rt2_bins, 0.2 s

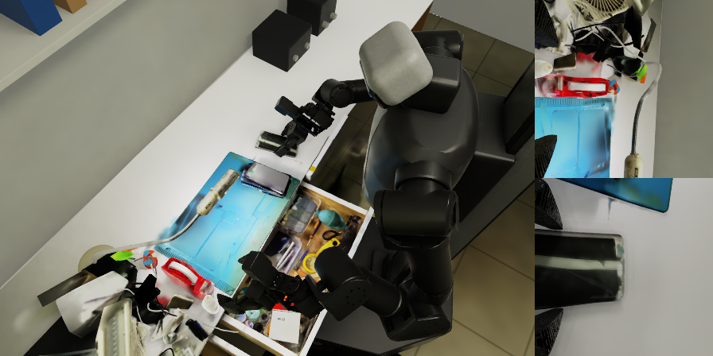R 382 -248 3, 53 -4 -84, -8 -100 0, 84. L 371 349 240, 79 -19 -59, -24 -97 -2, 92. Camera 189 646 1261, 13 -50 -85, -97 -25 0

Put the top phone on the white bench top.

0 128 128 128 128 128 130 0 128 128 128 128 128 128 0
